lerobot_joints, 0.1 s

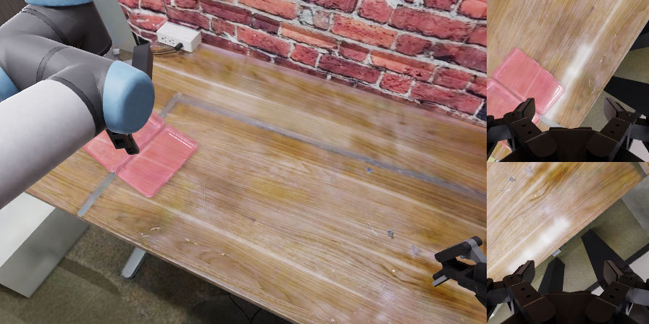R joints -204 -117 117 -89 -89 18, 324 -241 311, -1 3 -100, -66 -75 -1, 85. L joints -180 -97 111 -106 -97 59, 433 350 264, 2 -12 -99, -86 -51 4, 85. Camera 120 -20 793, 52 23 -82, 41 -91 0
{"right_j1.pos": -203.8, "right_j2.pos": -117.0, "right_j3.pos": 116.8, "right_j4.pos": -88.5, "right_j5.pos": -88.8, "right_j6.pos": 17.6, "right_grip.pos": 100, "left_j1.pos": -180.4, "left_j2.pos": -97.3, "left_j3.pos": 111.4, "left_j4.pos": -105.5, "left_j5.pos": -96.9, "left_j6.pos": 58.7, "left_grip.pos": 100}

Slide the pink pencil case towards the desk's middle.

{"right_j1.pos": -203.8, "right_j2.pos": -117.0, "right_j3.pos": 116.8, "right_j4.pos": -88.5, "right_j5.pos": -88.8, "right_j6.pos": 17.6, "right_grip.pos": 100, "left_j1.pos": -172.4, "left_j2.pos": -85.9, "left_j3.pos": 104.1, "left_j4.pos": -107.6, "left_j5.pos": -101.1, "left_j6.pos": 75.7, "left_grip.pos": 100}
